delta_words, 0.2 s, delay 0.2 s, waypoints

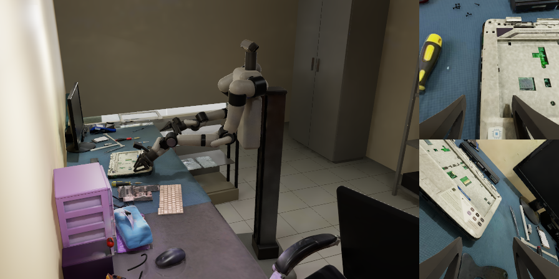R -265 701 2018, -89 31 -33, -45 -67 58, 51. L -379 787 1727, -78 61 -14, -18 0 98, 46. Base. Camera 836, 0 34 94, 100 0 0

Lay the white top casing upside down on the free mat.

R down 1 tipaway 0 close 1 L left 9 up 1 near 7 tipnear 1 ccw 1 tipleft 1 close 1 B500500501
